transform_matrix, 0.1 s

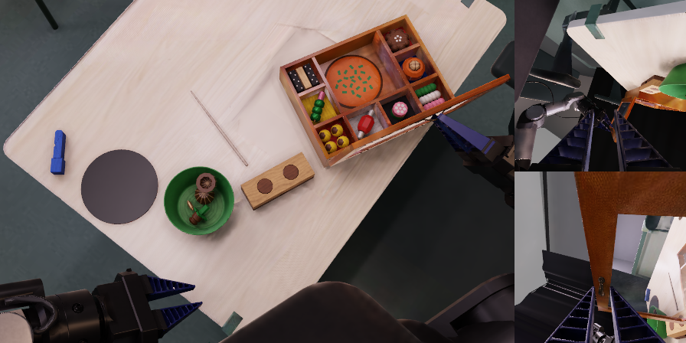R 264 -417 228, 90 34 29, 32 -5 -95, 22. L 251 28 129, -26 -80 -54, 95 -11 -29, 28. Camera 136 -16 1105, 23 -14 -96, -54 -84 0
right matrix: 0.306 0.322 0.896 0.264 -0.939 -0.053 0.340 -0.417 0.157 -0.945 0.286 0.228; gripper: 0.022
left matrix: -0.172 0.950 -0.259 0.251 0.589 -0.112 -0.800 0.028 -0.790 -0.291 -0.540 0.129; gripper: 0.028

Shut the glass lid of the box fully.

right matrix: 0.306 0.327 0.894 0.264 -0.939 -0.053 0.341 -0.418 0.159 -0.943 0.291 0.229; gripper: 0.019
left matrix: -0.173 0.950 -0.259 0.251 0.589 -0.111 -0.800 0.028 -0.789 -0.291 -0.540 0.128
